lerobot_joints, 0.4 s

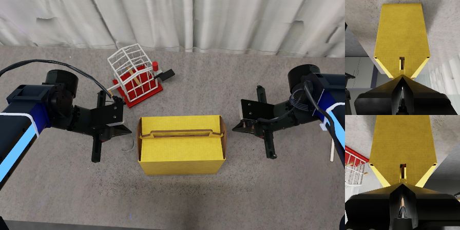R joints -2 113 86 -65 -44 -95, 366 -148 242, -2 71 -71, -100 -3 0, 0. L joints 0 107 78 -55 46 86, 357 126 243, 3 -71 -70, 100 3 1, 0. Camera 138 -3 873, 39 2 -92, 2 -100 -2
{"right_j1.pos": -1.8, "right_j2.pos": 113.1, "right_j3.pos": 85.9, "right_j4.pos": -64.7, "right_j5.pos": -44.3, "right_j6.pos": -95.1, "right_grip.pos": 0, "left_j1.pos": -0.3, "left_j2.pos": 106.8, "left_j3.pos": 77.5, "left_j4.pos": -54.5, "left_j5.pos": 45.5, "left_j6.pos": 85.8, "left_grip.pos": 0}

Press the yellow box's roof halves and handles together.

{"right_j1.pos": 2.5, "right_j2.pos": 112.1, "right_j3.pos": 83.9, "right_j4.pos": -59.5, "right_j5.pos": -44.3, "right_j6.pos": -89.2, "right_grip.pos": 0, "left_j1.pos": -4.6, "left_j2.pos": 106.6, "left_j3.pos": 76.5, "left_j4.pos": -49.7, "left_j5.pos": 44.9, "left_j6.pos": 79.8, "left_grip.pos": 0}
